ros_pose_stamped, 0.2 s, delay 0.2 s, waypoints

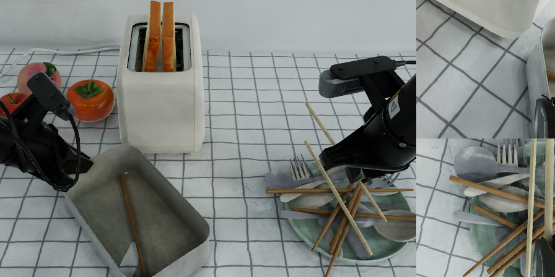R 375 -164 129, 33 10 -94, 30 -95 1, 3. L 452 200 56, 41 -53 -74, -79 -61 0, 2. Camera 12 30 520, 73 -2 -68, -1 -100 2
right_pose: {position: {x: 0.3751, y: -0.1639, z: 0.1292}, orientation: {x: -0.972, y: -0.152, z: -0.176, w: 0.022}}
right_gripper: {position: 0.0034}
left_pose: {position: {x: 0.4524, y: 0.1996, z: 0.0563}, orientation: {x: 0.838, y: -0.410, z: 0.322, w: 0.160}}
left_gripper: {position: 0.0022}

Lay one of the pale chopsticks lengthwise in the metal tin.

right_pose: {position: {x: 0.3759, y: -0.1593, z: 0.1356}, orientation: {x: -0.969, y: -0.157, z: -0.186, w: 0.035}}
right_gripper: {position: 0.0000}
left_pose: {position: {x: 0.4526, y: 0.2005, z: 0.0563}, orientation: {x: 0.837, y: -0.414, z: 0.321, w: 0.158}}
left_gripper: {position: 0.0000}
